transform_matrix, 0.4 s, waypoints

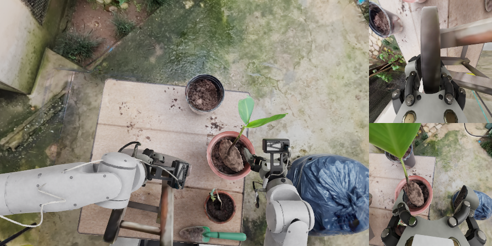R 451 -234 209, 78 13 -61, 16 -99 -1, 121. L 346 101 261, 23 -23 -95, -96 9 -25, 32. Camera 293 39 1117, 22 -1 -98, 13 -99 4
right matrix: 0.599 0.159 0.785 0.451 0.087 -0.987 0.134 -0.234 0.796 -0.012 -0.605 0.209; gripper: 0.121
left matrix: -0.140 -0.964 0.226 0.346 -0.969 0.086 -0.234 0.101 0.206 -0.252 -0.946 0.261; gripper: 0.032

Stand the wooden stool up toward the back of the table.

left matrix: -0.143 -0.961 0.237 0.349 -0.967 0.084 -0.242 0.099 0.212 -0.264 -0.941 0.265; gripper: 0.000
